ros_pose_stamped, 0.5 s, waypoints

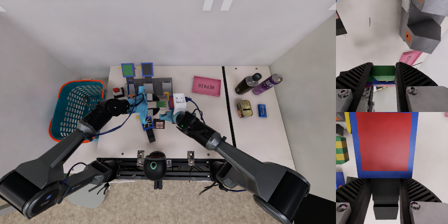R 278 -57 104, 41 15 -90, 9 -99 -13, 36. L 313 36 138, 33 -56 -76, 93 4 38, 30. Camera 111 -27 698, 28 1 -96, 1 -100 -1
right_pose: {position: {x: 0.2783, y: -0.0568, z: 0.1041}, orientation: {x: -0.974, y: -0.032, z: -0.212, w: 0.071}}
right_gripper: {position: 0.0358}
left_pose: {position: {x: 0.3127, y: 0.0364, z: 0.1380}, orientation: {x: 0.691, y: 0.635, z: -0.071, w: 0.338}}
left_gripper: {position: 0.0297}

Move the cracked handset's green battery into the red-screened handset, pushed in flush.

right_pose: {position: {x: 0.2782, y: -0.0471, z: 0.1059}, orientation: {x: -0.974, y: -0.031, z: -0.213, w: 0.072}}
right_gripper: {position: 0.0000}
left_pose: {position: {x: 0.3129, y: 0.0364, z: 0.1386}, orientation: {x: 0.691, y: 0.635, z: -0.070, w: 0.338}}
left_gripper: {position: 0.0000}
